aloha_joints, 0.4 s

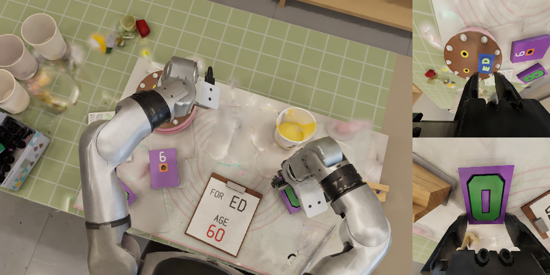R joints -86 -45 77 17 -69 -79 20, 271 -120 17, 1 -1 -100, -66 75 -1, 60. L joints -117 45 -119 23 -38 44 -73, 328 179 105, -6 23 -97, -98 -18 1, 25. Camera 78 9 924, 24 8 -97, 31 -95 0
[-2.045, 0.786, -2.083, 0.394, -0.664, 0.759, -1.279, 0.30, -1.496, -0.791, 1.336, 0.291, -1.202, -1.373, 0.354, 0.74]

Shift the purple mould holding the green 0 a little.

[-2.045, 0.786, -2.083, 0.394, -0.664, 0.759, -1.279, 0.31, -1.574, -0.878, 1.320, 0.137, -1.074, -1.440, 0.434, 0.24]
